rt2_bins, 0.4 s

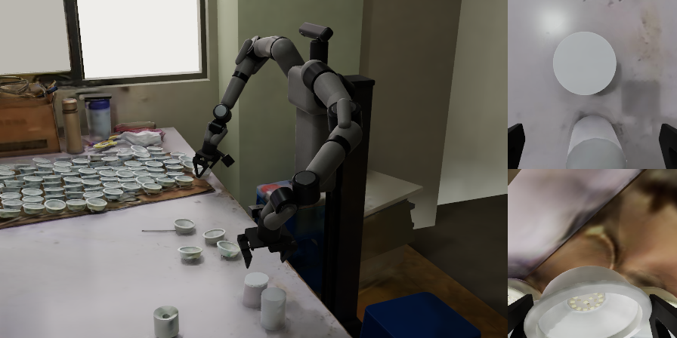R 283 -382 56, 22 -18 -96, 68 74 2, 74. L 375 518 144, -3 -30 -95, -100 6 1, 89. Camera 845 1693 849, -33 -88 -34, -94 35 0

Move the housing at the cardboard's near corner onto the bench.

0 130 132 147 128 128 128 59 128 128 128 128 128 128 3
